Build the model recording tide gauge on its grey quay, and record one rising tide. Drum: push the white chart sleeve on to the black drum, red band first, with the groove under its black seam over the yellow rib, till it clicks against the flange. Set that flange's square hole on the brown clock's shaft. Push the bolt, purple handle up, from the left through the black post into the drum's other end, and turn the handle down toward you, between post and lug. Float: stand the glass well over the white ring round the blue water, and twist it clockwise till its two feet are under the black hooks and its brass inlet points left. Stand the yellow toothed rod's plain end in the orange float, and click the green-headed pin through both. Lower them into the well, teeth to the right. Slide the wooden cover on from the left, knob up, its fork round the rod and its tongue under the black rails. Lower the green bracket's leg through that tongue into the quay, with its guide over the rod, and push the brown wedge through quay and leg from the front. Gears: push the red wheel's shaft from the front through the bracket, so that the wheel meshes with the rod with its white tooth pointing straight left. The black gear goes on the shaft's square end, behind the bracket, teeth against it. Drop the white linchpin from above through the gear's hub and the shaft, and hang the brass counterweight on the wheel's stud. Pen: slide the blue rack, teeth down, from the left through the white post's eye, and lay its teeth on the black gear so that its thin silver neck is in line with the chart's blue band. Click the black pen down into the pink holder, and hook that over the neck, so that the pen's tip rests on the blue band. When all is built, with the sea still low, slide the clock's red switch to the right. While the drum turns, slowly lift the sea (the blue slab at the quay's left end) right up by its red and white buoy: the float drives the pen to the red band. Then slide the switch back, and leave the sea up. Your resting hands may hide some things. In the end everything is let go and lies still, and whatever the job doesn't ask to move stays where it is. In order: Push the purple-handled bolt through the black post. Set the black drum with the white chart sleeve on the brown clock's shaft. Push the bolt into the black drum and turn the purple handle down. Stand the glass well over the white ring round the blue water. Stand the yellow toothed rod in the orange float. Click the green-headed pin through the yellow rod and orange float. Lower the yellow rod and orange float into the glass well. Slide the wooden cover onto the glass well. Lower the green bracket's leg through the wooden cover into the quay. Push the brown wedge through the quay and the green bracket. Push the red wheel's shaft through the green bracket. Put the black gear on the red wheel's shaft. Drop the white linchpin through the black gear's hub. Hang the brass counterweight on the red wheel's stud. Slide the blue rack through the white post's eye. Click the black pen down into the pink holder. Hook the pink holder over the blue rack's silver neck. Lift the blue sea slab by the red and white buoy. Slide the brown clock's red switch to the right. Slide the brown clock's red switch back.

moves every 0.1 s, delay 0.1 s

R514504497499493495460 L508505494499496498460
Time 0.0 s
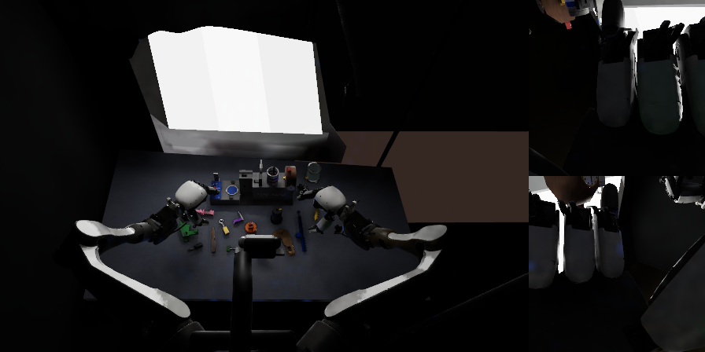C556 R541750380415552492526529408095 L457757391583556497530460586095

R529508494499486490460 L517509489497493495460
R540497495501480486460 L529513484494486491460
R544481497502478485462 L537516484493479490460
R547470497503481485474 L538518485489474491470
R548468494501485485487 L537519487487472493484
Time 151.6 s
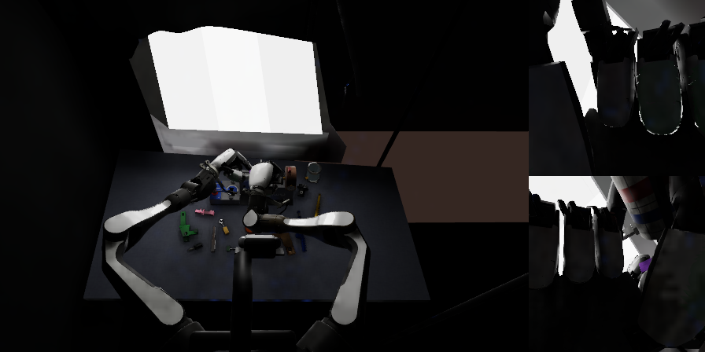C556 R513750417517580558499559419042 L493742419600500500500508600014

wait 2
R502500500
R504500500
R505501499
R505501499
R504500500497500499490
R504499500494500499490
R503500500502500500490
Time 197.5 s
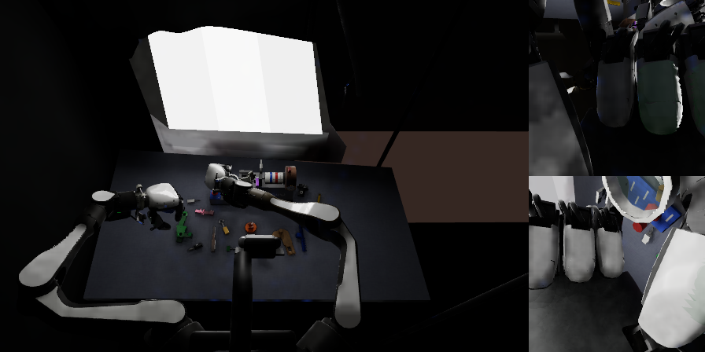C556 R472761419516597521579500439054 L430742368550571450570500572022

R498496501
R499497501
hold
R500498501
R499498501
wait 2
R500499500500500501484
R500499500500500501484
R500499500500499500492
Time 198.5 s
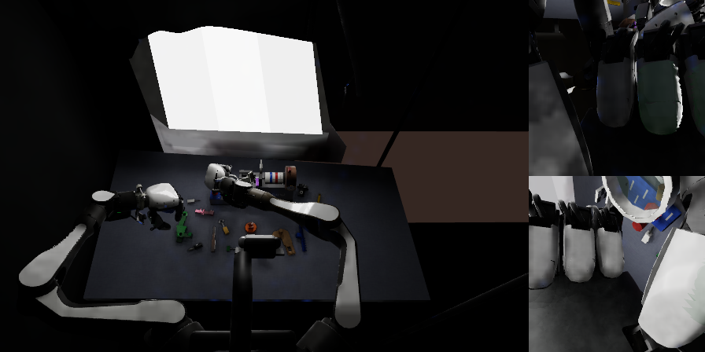C556 R471761419516597520579500438053 L430742368550571450570500572022

R499499500500499500492
R498500499500500501492
R500500501500505500490
R501501502500510500490
R500500501501512499490
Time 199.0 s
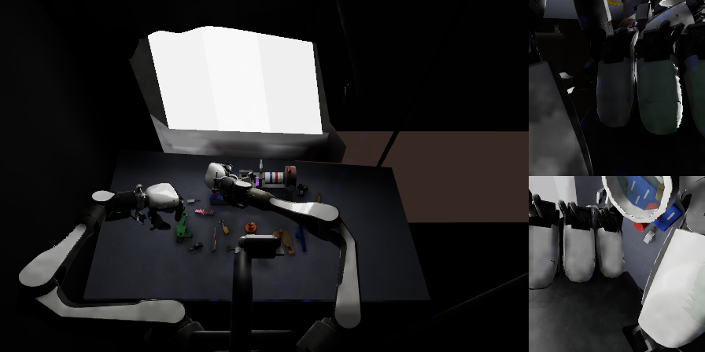C556 R472761419515597519576500435053 L430742368550571450570500572022

R499500500501512498490
R499500500501513499490
R499500501500513499490
R499499501500512498490
R499499500500512499490
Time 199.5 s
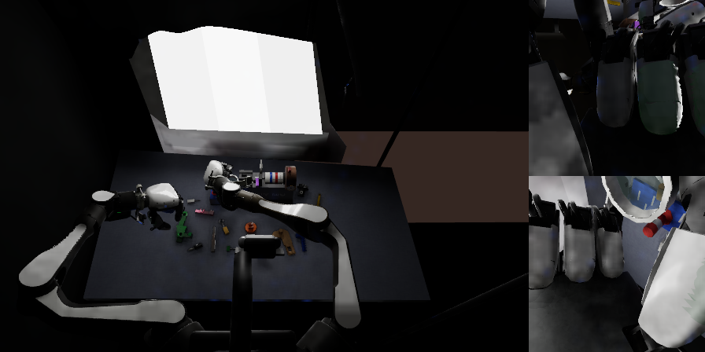C556 R471761419519597515560500420053 L430742368550571450570500572022

R499500500501512499490
R500500500501513499490
R499499500500508499490
R500499500500504499490
hold
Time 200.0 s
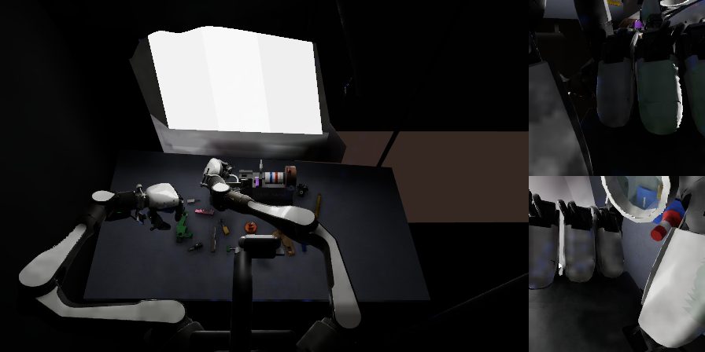C556 R471761419523597512547500412053 L430742368550571450570500572022

hold
hold
hold
hold
R503501501500501500514
R505502501
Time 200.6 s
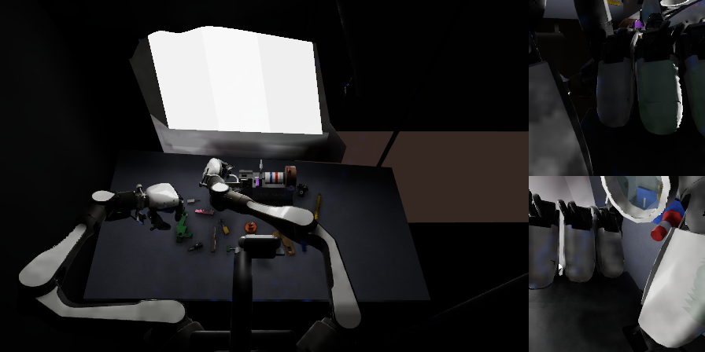C556 R471761419523597512547500412053 L430742368550571450570500572022

R505502501500500500510
R503503500500499499506
R503504500500499499505
R502504500
R502504500
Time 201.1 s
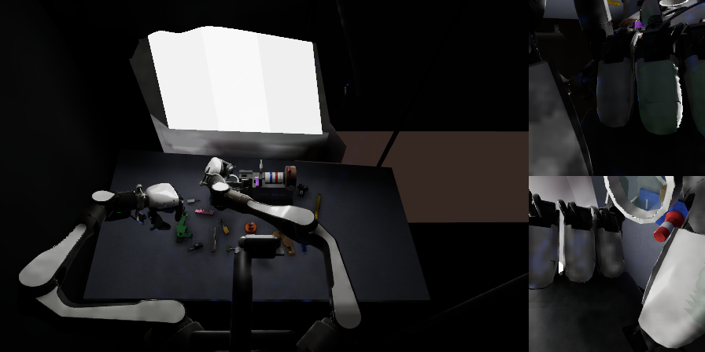C556 R472761419522597512545501411055 L430742368550571450570500572022

R502504500
R501503499
R500502499
R500502499
R500502499
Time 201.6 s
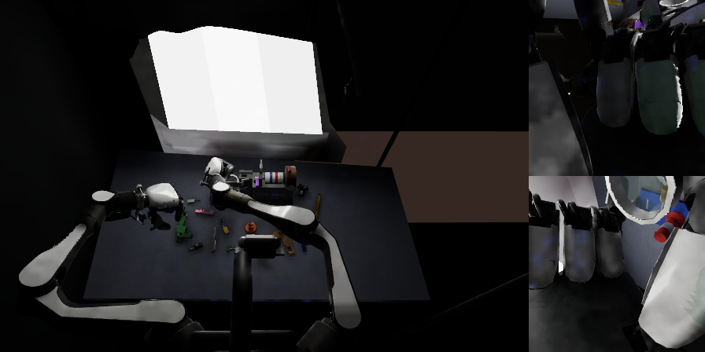C556 R472761419522597512545501411056 L430742368550571450570500572022

hold
hold
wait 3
R491491496
R483483492
R478476489
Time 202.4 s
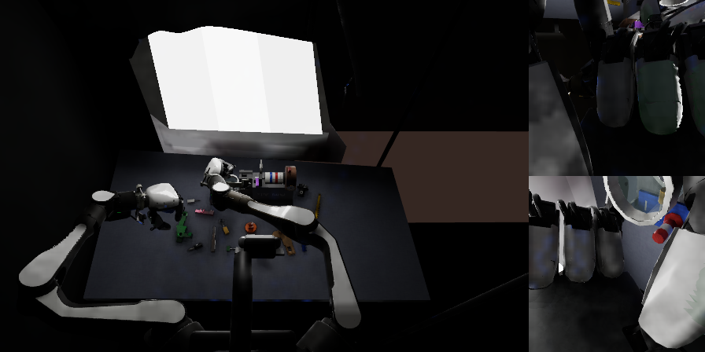C556 R472761419523597512545500411056 L430742368550571450570500572022

R471468486
R473465484503482506500
R478465482504465510500
R514484473503461510500
R550500471501466509500
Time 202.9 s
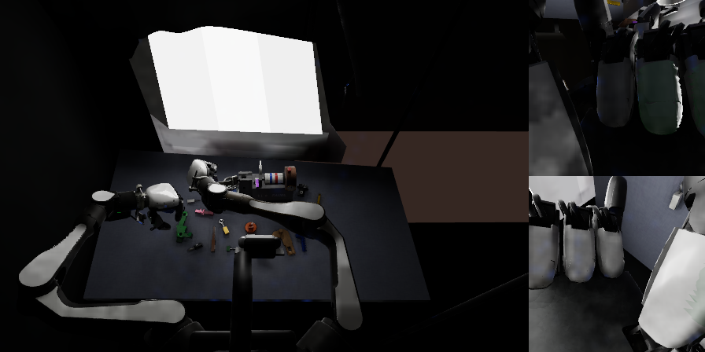C556 R459748409510597520570507429058 L430742368550571450570500572022

R575507470501472507500
R584507467501474507500
R590510469501479506464
R592513473500485505464
R594517485501491501476
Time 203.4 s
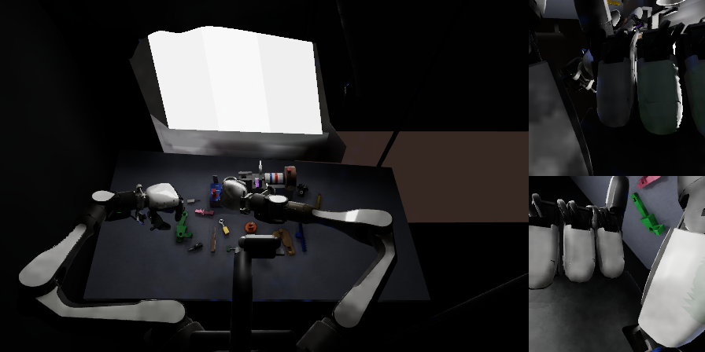C556 R485752394490597522593517467043 L430742368550571450570500572022

R592518495501496499491
R587519503501500496500
R585521508501501495500
R581522513502501493500
R579522515502502492500
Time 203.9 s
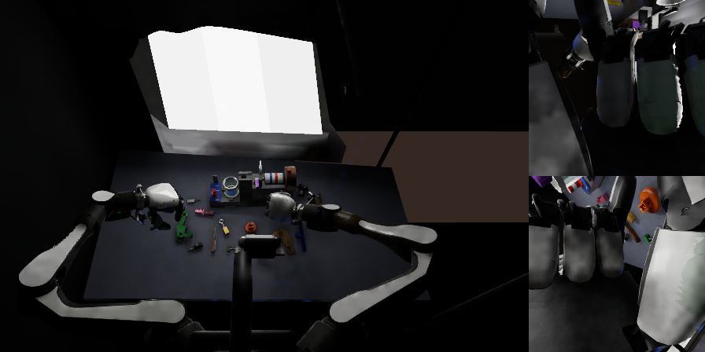C556 R524762391492597523596514476026 L430742368550571450570500572022

R574521516501502491500
R568520515501502491500
R549520513501501493500
R532522510500501495500
R514514505
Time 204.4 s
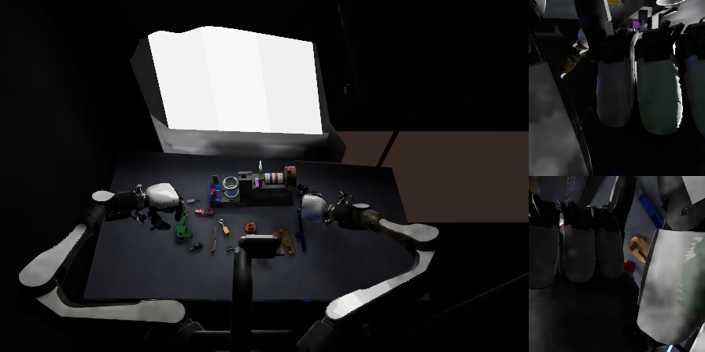C556 R554772397506597525596501473026 L430742368550571450570500572022

R502507500
R498502500
hold
hold
hold
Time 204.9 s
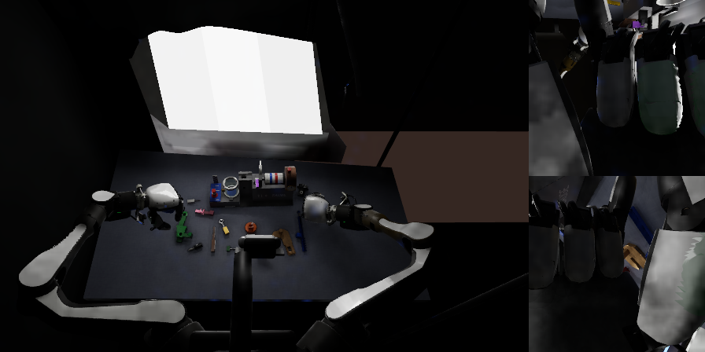C556 R556775398506597524596500474026 L430742368550571450570500572022

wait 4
R500506502
R500511503
R500511502
R500510502
R499509503
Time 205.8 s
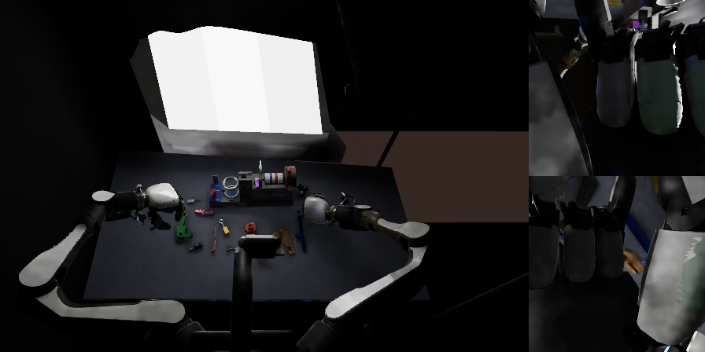C556 R557778399507597525596500474026 L430742368550571450570500572022

R499508502
R499507501500499501494
R500507501500499501494
R501507502
R500506501499500500491
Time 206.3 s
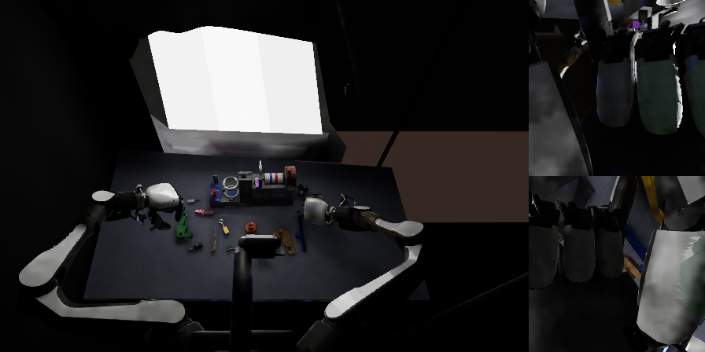C556 R557781400505597525597501474022 L430741368550571450570500572022

R499506500499500500492
R498505499500500499485
R497504498500500500488
R497504498499500500494
R499503498499500500495
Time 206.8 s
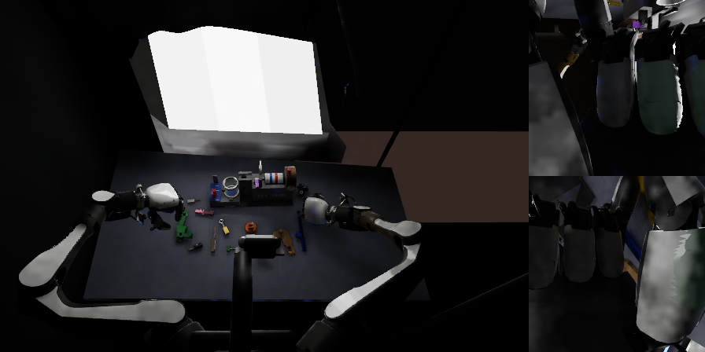C556 R557782402506596526597501474010 L430741368550571450570500572022

R498503497499500500495
R498504497
R499503498
R499503498
R499503498
R499503498
R499502499
R499502498
R500502498
R500502499
R499489498
R499475498499501501495
R488461492498504509495
R481452490499508515495
R471448481494512522495
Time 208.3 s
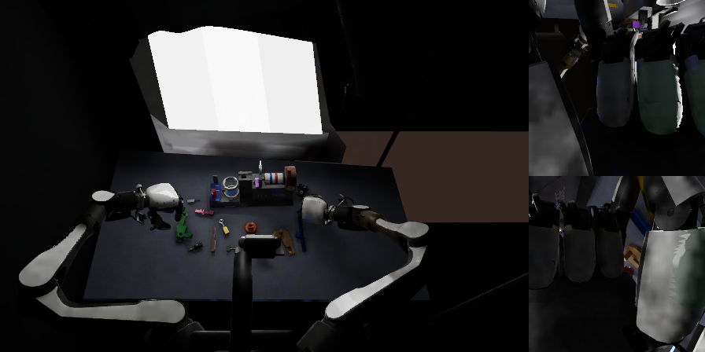C556 R553776397500598520595506470010 L430741368550571450570500572022

R462447472490514527495
R456452468486515529495
R454459467482515530495
R453470471478514529495
R452477474476514528495
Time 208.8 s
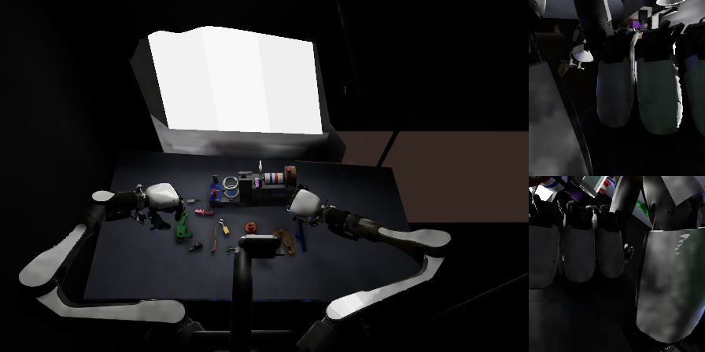C556 R531757382458591499574534442010 L430741368550571450570500572022

R454484481475514525495
R454489484474513525495
R455495493473514524495
R456498500472514523495
R456500508474513521495
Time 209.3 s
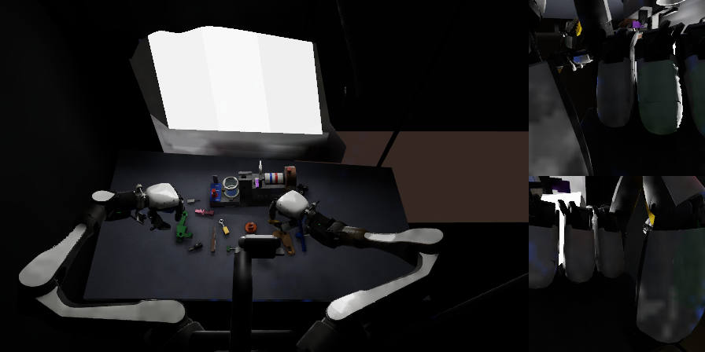C556 R510754374422559478542523412010 L430741368550571450570500572022

R459501514478512519495
R467500518484510515495
R473499519489508511495
R483501517494506507495
R491503515497504505495
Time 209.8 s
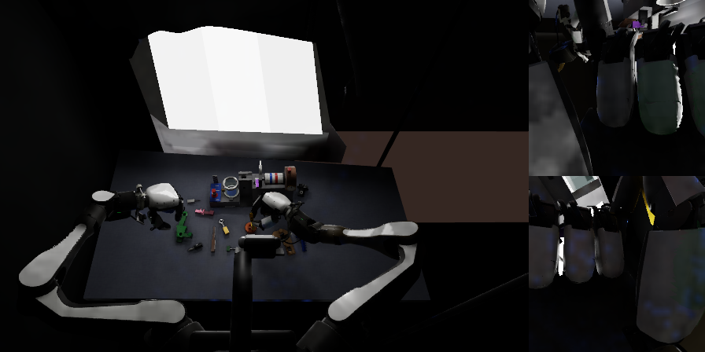C556 R493756378407529477524500403010 L430741368550571450570500572023

R498502510500503502495
R502499509502503500495
R503496508
R503494508
R504494507
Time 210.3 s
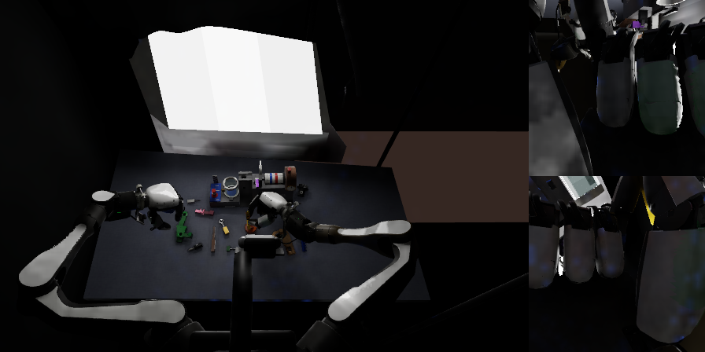C556 R491758379406525478522498402010 L430741368550571450570500572023

R504495507
R503496506
R502497504
R501498503
R501499502
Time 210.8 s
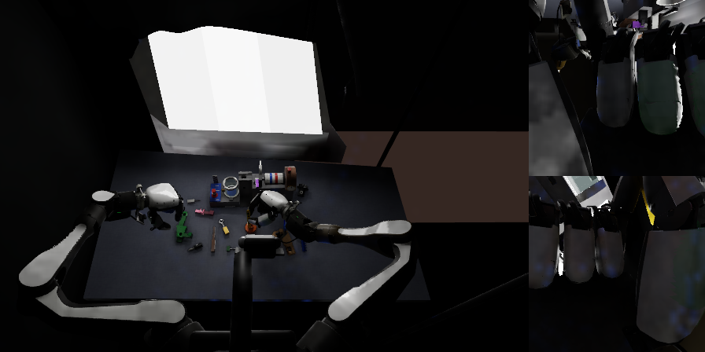C556 R491757380405525480521499402010 L430741368550571450570500572023

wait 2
R502502502502500501495
R504503503504500501495
R504504503504500500495
R502505501501502500495
R500503500500505500495
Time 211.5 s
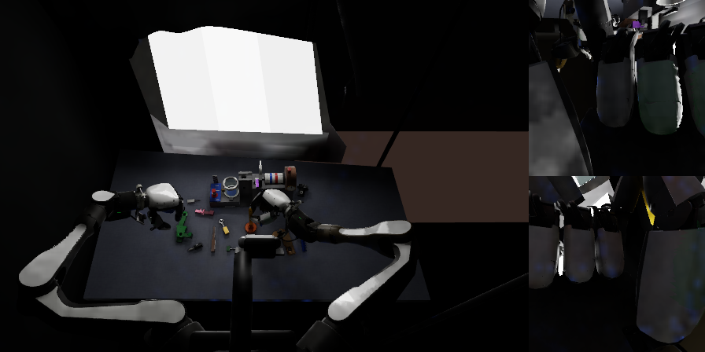C556 R493757382405525482520504402010 L430741368550571450570500572023

R497502497499503500495
R494501493
R498503494499496501495
R502503496500493500495
R505505499501495498495
